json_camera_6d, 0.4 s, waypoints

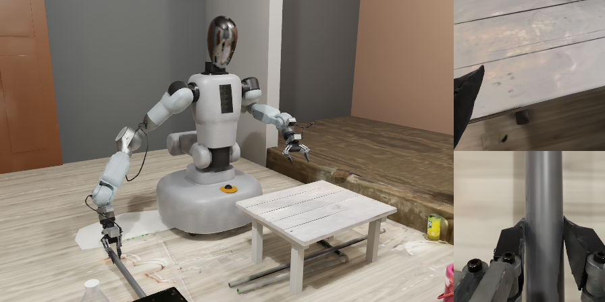R -488 486 1774, 26 95 -17, -84 14 -52, 27. L 389 60 2117, 23 79 -57, -96 7 -28, 92. Camera 1014, 0 -97 -26
{"right": {"position": [-0.488, 0.486, 1.774], "rotation": [0.474, -0.278, -0.835, -0.840, 0.142, -0.524], "gripper": 0.027}, "left": {"position": [0.389, 0.060, 2.117], "rotation": [0.187, -0.608, -0.772, -0.956, 0.068, -0.285], "gripper": 0.092}}

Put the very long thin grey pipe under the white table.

{"right": {"position": [-0.333, 0.485, 1.775], "rotation": [0.721, -0.368, -0.587, -0.543, 0.227, -0.809], "gripper": 0.000}, "left": {"position": [0.389, 0.060, 2.117], "rotation": [0.187, -0.608, -0.772, -0.956, 0.068, -0.285], "gripper": 0.092}}
